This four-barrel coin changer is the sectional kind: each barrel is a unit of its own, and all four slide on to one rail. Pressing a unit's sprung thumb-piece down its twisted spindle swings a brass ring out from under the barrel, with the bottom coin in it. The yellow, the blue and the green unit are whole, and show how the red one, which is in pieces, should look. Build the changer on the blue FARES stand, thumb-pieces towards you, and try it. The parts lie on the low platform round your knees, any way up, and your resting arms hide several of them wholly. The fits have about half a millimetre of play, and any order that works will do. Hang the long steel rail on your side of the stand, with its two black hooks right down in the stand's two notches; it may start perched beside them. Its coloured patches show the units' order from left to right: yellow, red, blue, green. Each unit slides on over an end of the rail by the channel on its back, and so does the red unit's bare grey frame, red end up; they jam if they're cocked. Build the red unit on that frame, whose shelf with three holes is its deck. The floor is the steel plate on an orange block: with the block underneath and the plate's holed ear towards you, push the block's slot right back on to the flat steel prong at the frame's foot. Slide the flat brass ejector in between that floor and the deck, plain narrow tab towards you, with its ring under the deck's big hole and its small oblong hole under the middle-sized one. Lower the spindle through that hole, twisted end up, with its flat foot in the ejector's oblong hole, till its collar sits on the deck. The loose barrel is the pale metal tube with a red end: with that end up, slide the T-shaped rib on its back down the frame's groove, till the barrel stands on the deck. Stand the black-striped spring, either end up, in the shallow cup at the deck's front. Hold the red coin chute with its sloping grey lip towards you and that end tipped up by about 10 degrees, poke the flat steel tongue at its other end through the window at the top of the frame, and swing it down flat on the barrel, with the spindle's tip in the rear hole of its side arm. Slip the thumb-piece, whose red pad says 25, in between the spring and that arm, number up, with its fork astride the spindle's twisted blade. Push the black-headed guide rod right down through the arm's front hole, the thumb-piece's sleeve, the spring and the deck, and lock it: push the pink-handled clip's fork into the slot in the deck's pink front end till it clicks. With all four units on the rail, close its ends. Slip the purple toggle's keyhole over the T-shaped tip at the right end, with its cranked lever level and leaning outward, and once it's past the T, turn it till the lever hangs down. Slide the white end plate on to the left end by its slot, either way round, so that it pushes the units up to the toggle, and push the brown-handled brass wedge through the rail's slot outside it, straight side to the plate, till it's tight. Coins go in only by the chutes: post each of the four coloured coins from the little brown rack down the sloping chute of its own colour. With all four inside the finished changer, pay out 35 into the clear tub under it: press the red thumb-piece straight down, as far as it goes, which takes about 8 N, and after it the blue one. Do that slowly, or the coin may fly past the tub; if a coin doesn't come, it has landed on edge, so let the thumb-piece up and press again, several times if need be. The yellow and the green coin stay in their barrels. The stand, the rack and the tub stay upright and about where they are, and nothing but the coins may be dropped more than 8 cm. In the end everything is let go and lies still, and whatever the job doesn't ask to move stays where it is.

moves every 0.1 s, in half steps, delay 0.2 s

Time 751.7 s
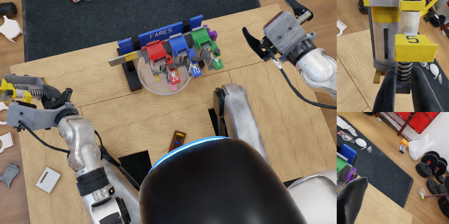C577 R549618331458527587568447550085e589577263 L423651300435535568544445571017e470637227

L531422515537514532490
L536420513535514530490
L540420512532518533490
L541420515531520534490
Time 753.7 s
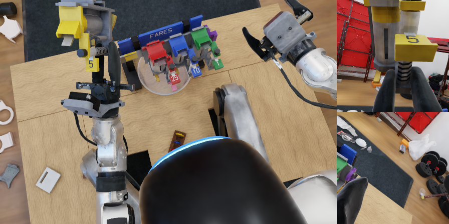C577 R549618331458527587568447550085e589577263 L472610309510450586597487481017e471638226

L510486491509502510490
L513486490509502510490
L510486491509502510490
L507484492510502508490
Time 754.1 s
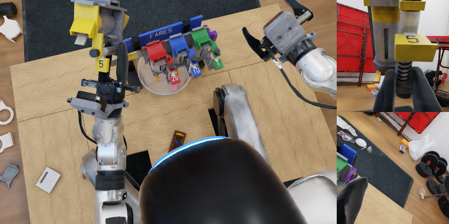C577 R549618331458527587568447550085e589577263 L475610309516450585597492477017e471638226

L507484492510502508490
L506486492508502507490
L503488493508500507490
L496488494507498503490
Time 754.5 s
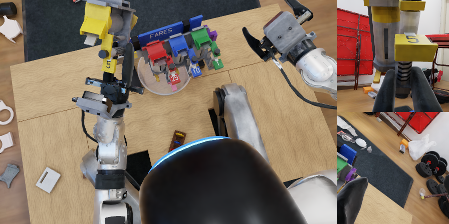C577 R549618331458527587568447550085e589577263 L479609308523449583596498472017e470638226

L492486494506496500490
L489488495505494498490
L489488495505494498490
L489488495507494499490
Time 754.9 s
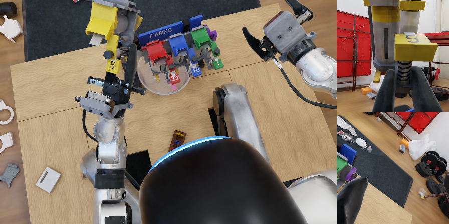C577 R549618331458527587568447550085e589577263 L480609308525449582596500471017e470638226

L490488494507496499490
L489488495507496499490
L487488495504496500490
L486488497504494500490
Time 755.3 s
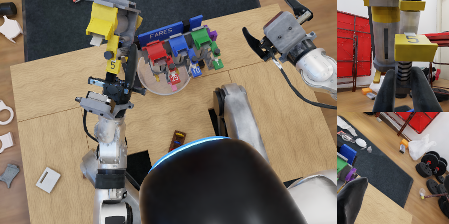C577 R549618331458527587568447550085e589577263 L480609308525449582596500471017e470638227

L487488495505494498490
L489488495505494498490
L489486495505496498490
L489488495505496498490
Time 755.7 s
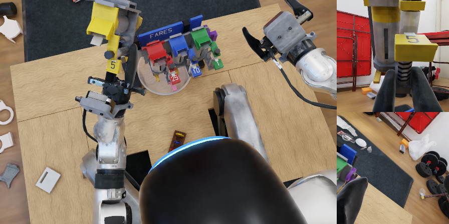C577 R549618331458527587568447550085e589577263 L480609308525449582596501472017e470637227

L488488493507496499490
L487486495507494499490
L487486495507494499490
L486490497505494498490
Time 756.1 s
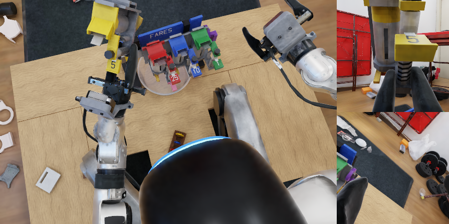C577 R549618331458527587568447550085e589577263 L480609308525449582596501471017e470637227

L487488495505494498490
L487488495505494498490
L487488495505494498490
L489488495505496498490
L489488495505496498490
L487488495505496498490
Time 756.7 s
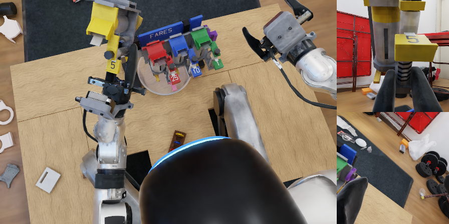C577 R549618331458527587568447550085e589577263 L480609308525449582596501472017e470637227

L487488495505494498490
L487488495505494498490
L513488490509504510490
L539486484514514523490
L557490478517520533490
L557494476517520533490
L555502477514520534490
L551504480514520534490
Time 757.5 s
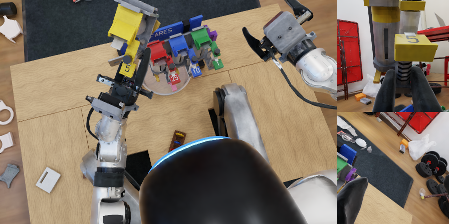C577 R549618331458527587568447550085e589577263 L491609305547451573588521458017e469636228

L547510480512518533490
L542514481512518533490
L539518479512518535490
L534520479512518535490
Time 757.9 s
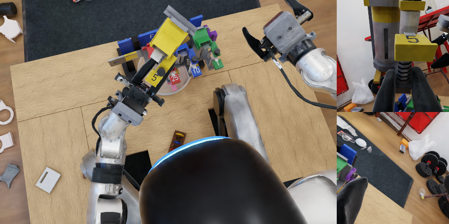C577 R549618331458527587568447550085e589577263 L502612302568461562573542447017e467635230

L530524480510516534490
L527526481511516532490
L525530482509516532490
L521530480509516532490
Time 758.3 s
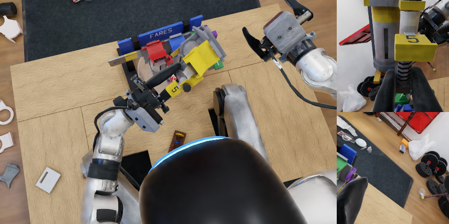C577 R549618331458527587568447550085e589577263 L510619297584477550552560439017e465633232

L514534482508514533490
L511534483508514533490
L506536485509514532490
L503536486509514532490
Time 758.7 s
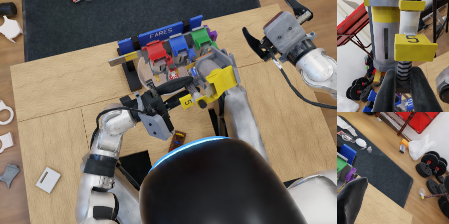C577 R549618331458527587568447550085e589577263 L514626294592496539531570435017e463631234

L496538488509512532490
L494540489506512533490
L489540491506512533490
L484538491506512533490
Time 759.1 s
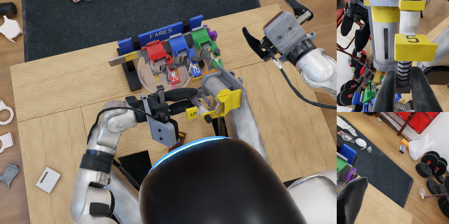C577 R549618331458527587568447550085e589577263 L516637289594521526501576435017e461628236

L480538492506510533490
L475538492504510532490
L471538497504510532490
L468536498504510532490
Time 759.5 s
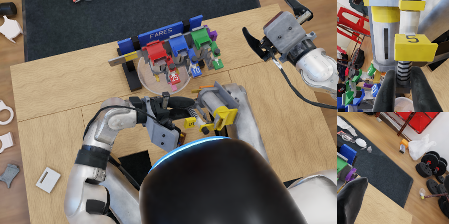C577 R549618331458527587568447550085e589577263 L513647286588544517475573437017e460625238

L461536499503508534490
L457534500503508534490
L454532503503508534490
L452530502503506534490
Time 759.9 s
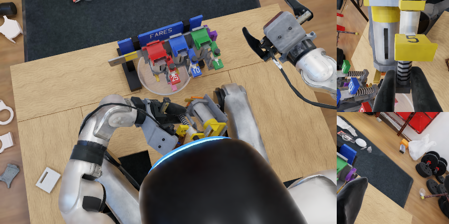C577 R549618331458527587568447550085e589577263 L507654284577563510454565439017e458623239

L446528504503506534490
L444524505503506536490
L441520506503506536490
L435520506501504535490
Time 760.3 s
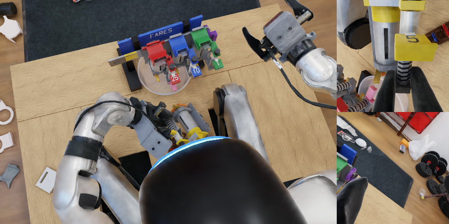C577 R549618331458527587568447550085e589577263 L497662283556583504432548444017e457620241

L432516507501502535490
L432512509503502536490
L427508509502502538490
L427504509502500538490
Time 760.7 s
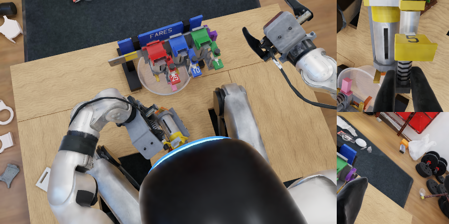C577 R549618331458527587568447550085e589577263 L487666283536593501421531448017e456617243

L451500508502498522490
L456498508501498518490
L461494510502498516490
L455494510503498519490
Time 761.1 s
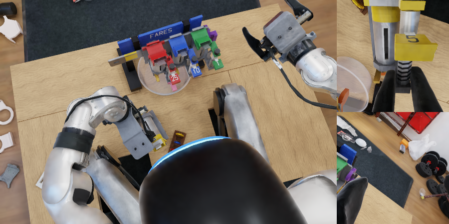C577 R549618331458527587568447550085e589577263 L477667283516599500415514450017e456614244

L464494509503496514490
L473500508503496508490
L482504508504494502490
L486508507504494500490
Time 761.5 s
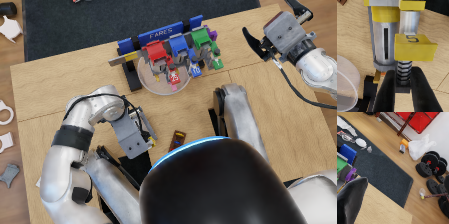C577 R549618331458527587568447550085e589577263 L471668283504600499413503451017e455613244

L490510509503496499490e498492504
L491512507e500492504
L489512506503496499490
L493506506503496497490
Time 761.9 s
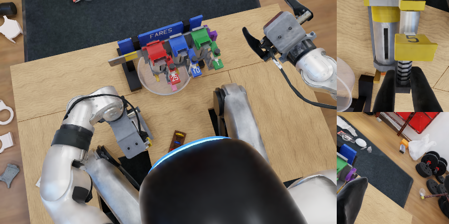C577 R549618331458527587568447550085e589577263 L469670283501600499413500452017e456613245

L495500507503496497490
L498498506502494494490
L498496506502494494490
L500496506502494494490
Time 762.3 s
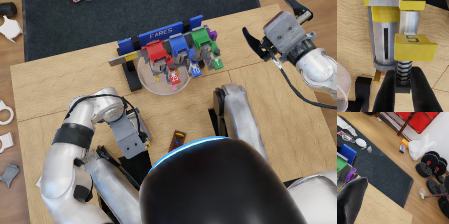C577 R549618331458527587568447550085e589577263 L468671283499600499412499452017e456613245

L500496506502494494490
L500494506502494494490
L497494507504494495490
L500494506505494493490
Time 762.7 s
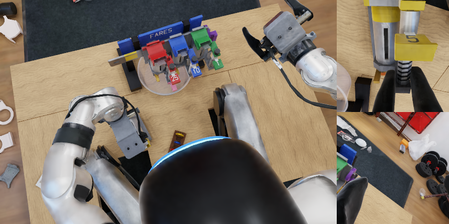C577 R549618331458527587568447550085e589577263 L468672283500600499412499452017e456613246

L500494506503496493490
L498496506502496494490
L498496506502494494490
L499492508504494495490
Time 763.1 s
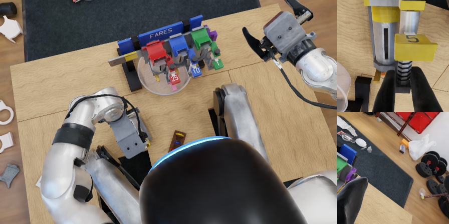C577 R549618331458527587568447550085e589577263 L468672283499600499412499452017e456613245

L499492508505494493490
L500494506503496493490
L500494506503496493490
L500494506502494494490
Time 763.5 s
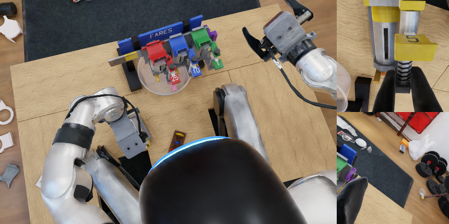C577 R549618331458527587568447550085e589577263 L468671283499600499412499452017e456613245

L499494508504494495490
L499494508505494493490
L501494507503496493490
L500494506503496493490
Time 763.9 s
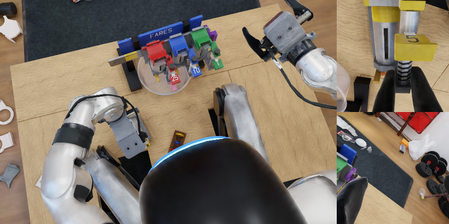C577 R549618331458527587568447550085e589577263 L468672283499600499413499451017e456613246

L500494506502496494490
L499492508504494495490
L499492508504494495490
L499492508505494493490
